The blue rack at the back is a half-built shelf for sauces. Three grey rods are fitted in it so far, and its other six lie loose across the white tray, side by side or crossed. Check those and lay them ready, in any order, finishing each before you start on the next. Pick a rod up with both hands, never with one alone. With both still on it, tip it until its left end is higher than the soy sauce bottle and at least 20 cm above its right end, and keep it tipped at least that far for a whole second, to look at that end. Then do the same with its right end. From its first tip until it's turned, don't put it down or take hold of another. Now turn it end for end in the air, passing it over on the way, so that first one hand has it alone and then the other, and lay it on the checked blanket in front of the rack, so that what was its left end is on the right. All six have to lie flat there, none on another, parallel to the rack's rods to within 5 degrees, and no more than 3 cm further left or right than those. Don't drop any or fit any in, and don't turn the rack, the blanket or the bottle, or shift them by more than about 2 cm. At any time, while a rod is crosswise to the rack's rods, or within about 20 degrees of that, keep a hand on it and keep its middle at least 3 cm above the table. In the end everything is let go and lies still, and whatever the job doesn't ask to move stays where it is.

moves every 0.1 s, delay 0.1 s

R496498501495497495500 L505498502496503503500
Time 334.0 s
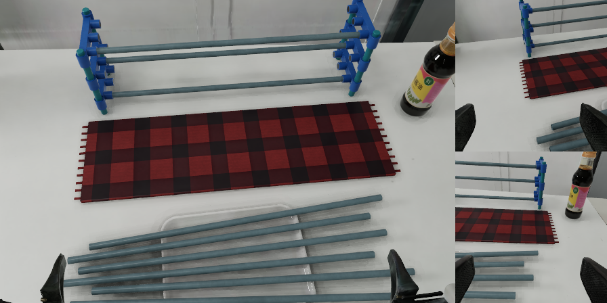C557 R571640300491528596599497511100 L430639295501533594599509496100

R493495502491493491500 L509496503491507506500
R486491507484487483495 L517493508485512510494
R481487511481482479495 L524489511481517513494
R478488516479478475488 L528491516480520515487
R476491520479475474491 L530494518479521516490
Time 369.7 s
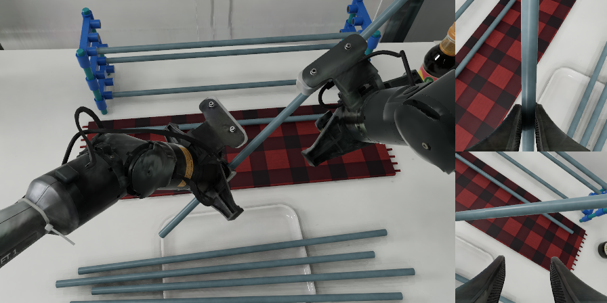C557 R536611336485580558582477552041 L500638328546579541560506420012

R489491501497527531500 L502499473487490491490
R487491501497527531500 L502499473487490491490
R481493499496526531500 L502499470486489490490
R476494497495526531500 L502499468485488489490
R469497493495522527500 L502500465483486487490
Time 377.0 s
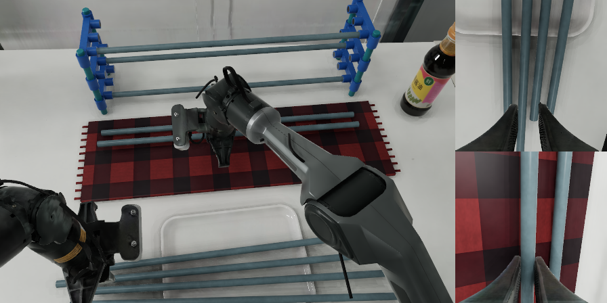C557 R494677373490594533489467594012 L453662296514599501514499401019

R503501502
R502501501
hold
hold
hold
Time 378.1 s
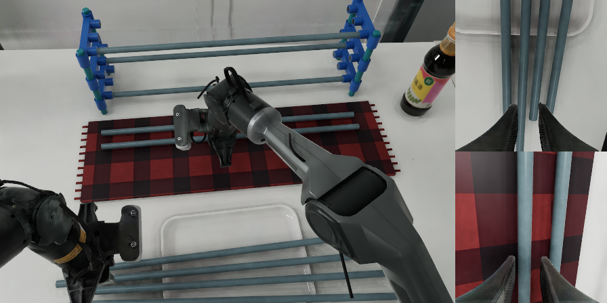C557 R495677374491594533489466593023 L453662295514599501514499401019

R509460489
R521453475496499499500
R531453463492498499500
R538466449488497498500 L505500504
R539477441486497498500 L510500507500500502500
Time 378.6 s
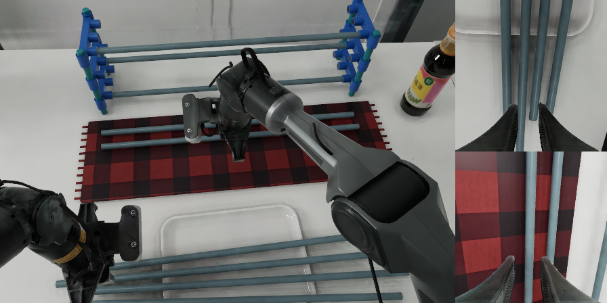C557 R502663367492595530489469594023 L453662295514599500514498401019

R537489435486497499500 L520500513500500503500
R534496432486498499500 L527498519501499504500
R531502432486498500500 L534499521501498505500
R527506433487498501500 L537500522501497505500
R522510433488499501500 L538502519501497504500
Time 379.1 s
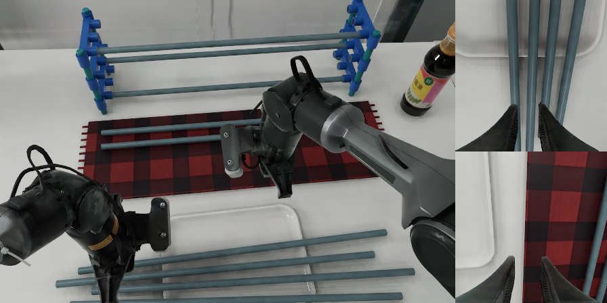C557 R520659341496599511486488598023 L462664300508600499512498401019

R519514433489499501500 L538503516501498503500
R510516442491499501500 L531503510
R502516451493499502500 L525503506
R493513466496499502500 L516501504
R489510477498500502505 L511499503
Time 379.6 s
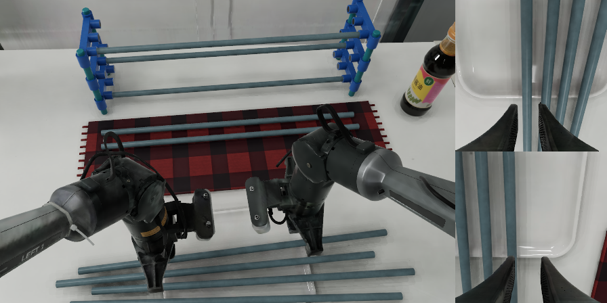C557 R528666318498600498486502599023 L474667305503600499512498401019

R490505487 L507497504
R493501493 L505496504
R495498495 L504496504
R496498496 L503496504
R496498496 L503496504
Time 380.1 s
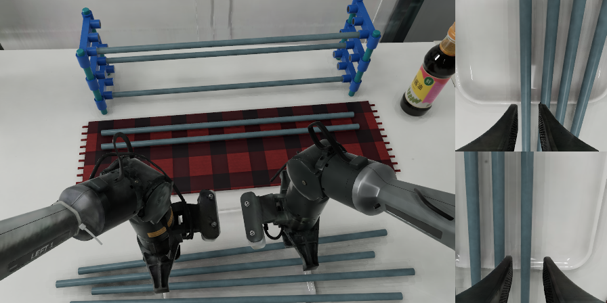C557 R527668315497600498485502599028 L475667305503600499513498401019

R496498496 L503496503
R497498496 L502497502
R498499497
R500500497
hold
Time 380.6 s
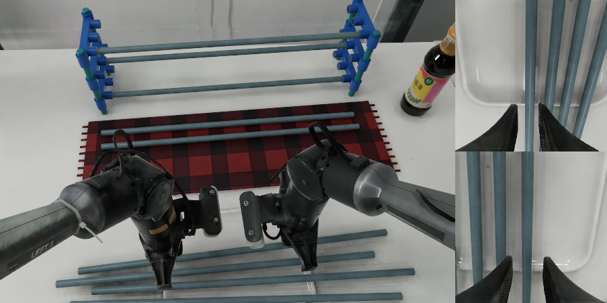C557 R526667314496600497486502599028 L476666306504600500514499401019

hold
hold
hold
R499511500 L499511499
R497522500 L498522499
R497529500 L497530498
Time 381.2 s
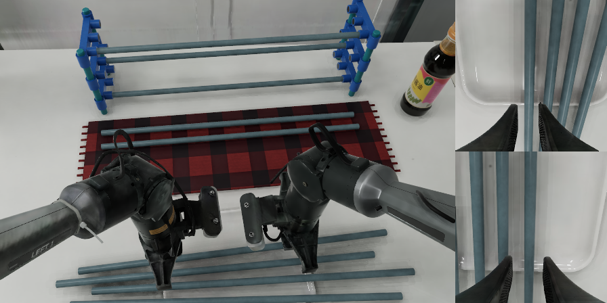C557 R526668314496600497486502599028 L476667306504600499514499401019

R498532501 L497533498
R499526501 L499525499
R499519501 L500518499
R499512501 L500511499
R500508500 L500507498
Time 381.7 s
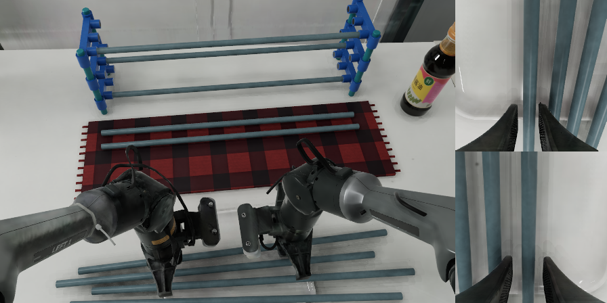C557 R525677314495600498487502599028 L475676306503600500514499401019

R501506500499499500492 L500505498
R501506499499499499492 L500505498
R501505499499499499495 L500505498
R501505500 L500505498
R501504500 L500504498
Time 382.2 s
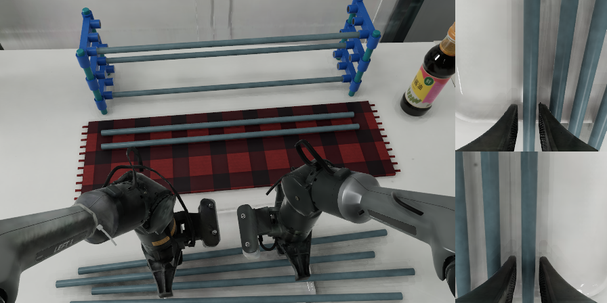C557 R525678313495600497487502599020 L475677306503600500514499401019

R500503500 L499502498
R500501501500499500480 L499501499500500501481
R500500501501500500480 L500500500500500501481
R500500501501500500489 L500500500500500501489
R500500501500500500489 L500500500500500501489
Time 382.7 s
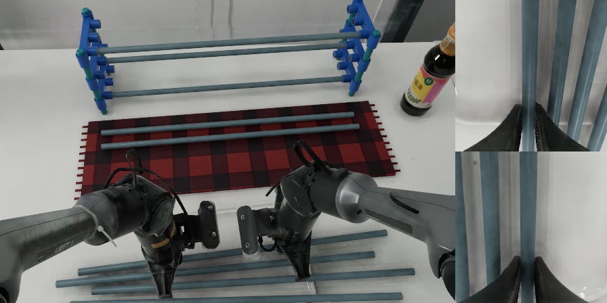C557 R525679313496600496486503599012 L475678305503600499514499401012

R500500501500500500489 L500500500500500501489
hold
hold
hold
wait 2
R499491501501500500490 L500491502
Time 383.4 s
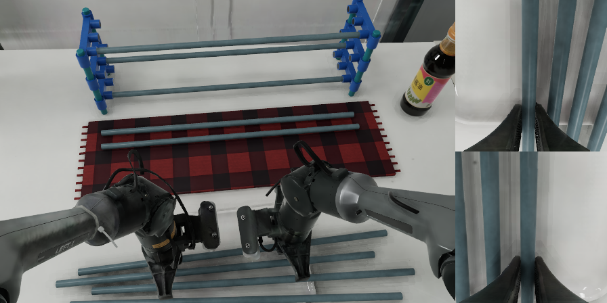C557 R525679313496600496486503599012 L475678305503600500514499401012

R498482502502500501490 L500482503
R495467509506502502490 L495465511505501501490
R491454517510502504490 L491450519510502502490
R484447529516503507490 L485439532516503505490
R479446536520505509490 L480435542520505507490
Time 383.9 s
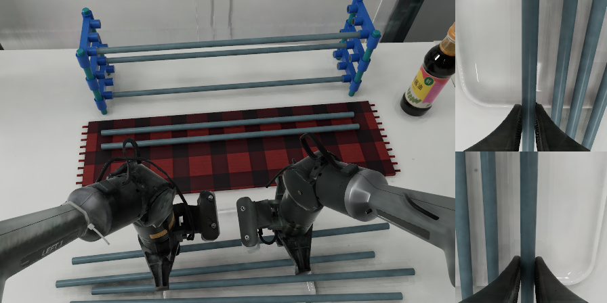C557 R524673315494600500487499599012 L474671308501600502513502401012

R475452541522506512490 L477436549522506510490
R472457544523507513490 L475439552523507512490
R470465547522507515490 L475443553522508514490
R469468548522507516490 L474445554521508515490
R467474549521507518490 L474448554519509516490
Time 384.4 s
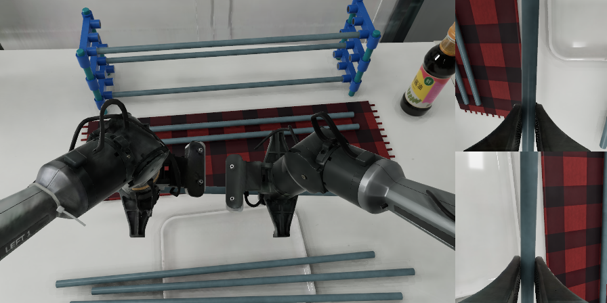C557 R514656332479593530500470595012 L465647328484594531500532405012

R466480550519508520490 L475452554518509518490
R469487543516506518490 L481462546514508516490
R474489537513505516490 L485469538511506514490
R483491523508502510490 L490480523506504508490
R490492513505500505490 L494488511503502504490
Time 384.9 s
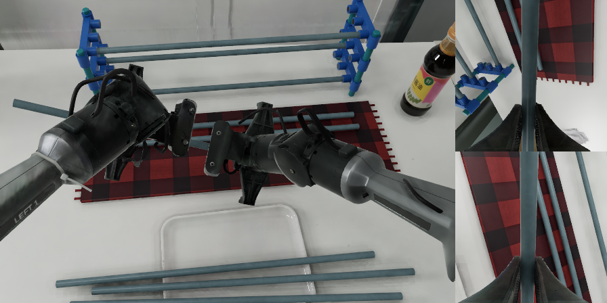C557 R503653348464579549519454587012 L456632347469580551481547414012

R495492507504499502490 L496493504
R496492505504499501490 L497494502
R496491505503499501490 L497494502
R496491505503499501490 L497494502
R497492504503499501490 L498495501
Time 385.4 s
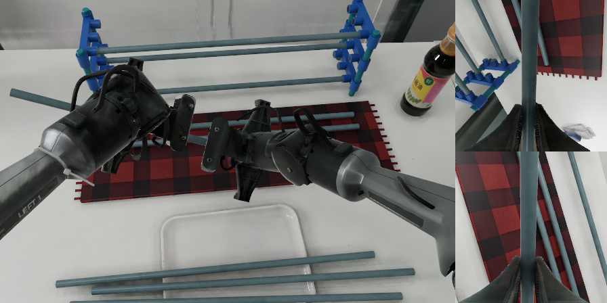C557 R501653350462577551521454586012 L456631348467579552479547414012

R498493503 L499496500
R498494502 L500497500
R498494502 L500497500
R498495502 L500498499
R499496501
R499497501
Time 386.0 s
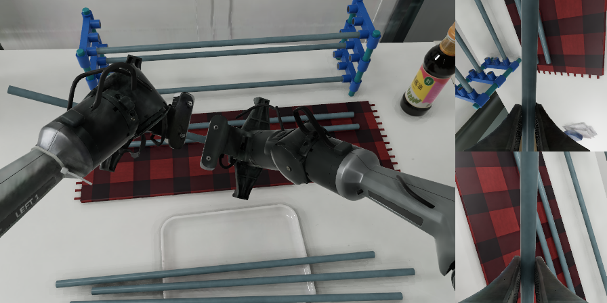C557 R501652350461577551521453586012 L455630349467579552479548415012

R499498500
hold
hold
R511496499500500495490 L508506500499500495490
R522493499499500490490 L515511500499500490490
R539488498498500481490 L529519499498500481490
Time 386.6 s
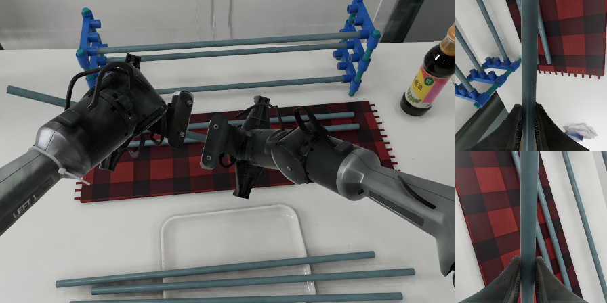C557 R502651350463577552520452585012 L456630349469579553480549415012

R550484497497499475490 L539526499498500475490
R556482497497500471490 L546530499497500471490
R558482497497500470490 L551531499497500470490
R557483497496501470490 L554532500497500470490
R556484496496501469490 L557533499497500470490
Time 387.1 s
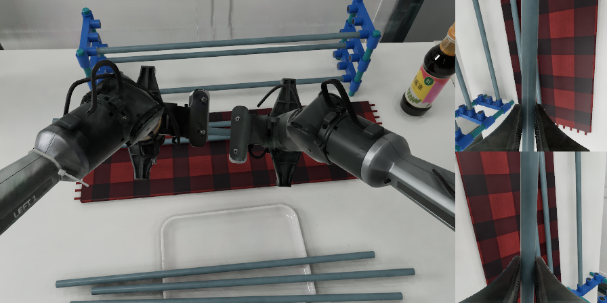C557 R521643351490585552502448586012 L470638349497586552498552414012

R554484496496501469490 L560533498497500470490
R552484495495501469490 L562532497497500470490
R544487495495501473490 L556527497497500474490
R536490495496501478490 L549523496497500478490
R521497496496501487490 L531515497498500487490
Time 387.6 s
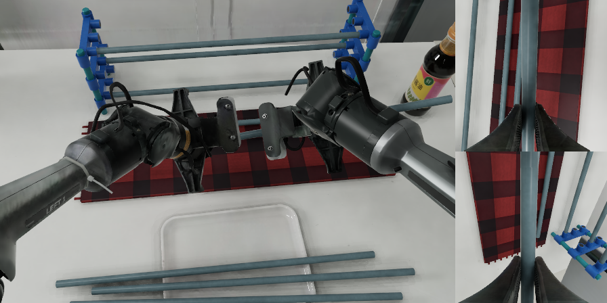C557 R540635352523583551482452586012 L492650350530581551518548414012

R511502496497501493490 L517510497498499494490
R504505497497501497490 L508506498
R502506496497501498490 L505506498
R502506496497501499490 L505506498
R502507496497501499490 L505506498
